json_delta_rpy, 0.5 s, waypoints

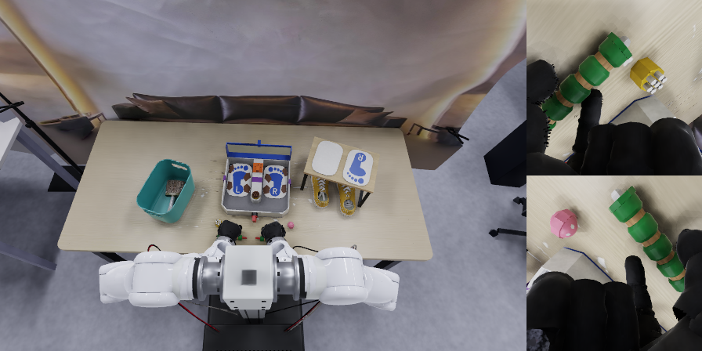R 251 -85 26, -1 -1 -100, -100 7 1, 35, tips -47 -122 197, -26 -163 198, -42 -128 96, -29 -131 86, -8 -124 84. L 264 100 13, -1 1 -100, 100 -7 -1, 34, tips -19 131 201, -12 169 187, -28 134 93, -16 135 89, 2 128 78. Camera -147 -24 1279, 49 -2 -87, -2 -100 1

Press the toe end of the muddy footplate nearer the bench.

{"right": {"position": {"x": 42.0, "y": -10.1, "z": 49.7}, "rotation": {"roll": -1.4, "pitch": 1.6, "yaw": 9.8}, "grip": 0.70, "thumb": {"thumb_x": -14.3, "thumb_y": 19.5, "thumb_z": 1.9}, "index": {"index_x": -13.8, "index_y": -15.8, "index_z": 6.8}}, "left": {"position": {"x": 0.1, "y": 0.5, "z": 12.1}, "rotation": {"roll": 0.0, "pitch": -0.1, "yaw": 0.0}, "grip": 0.38, "thumb": {"thumb_x": 0.1, "thumb_y": 0.1, "thumb_z": 0.0}, "index": {"index_x": 0.5, "index_y": -0.9, "index_z": -0.5}}}
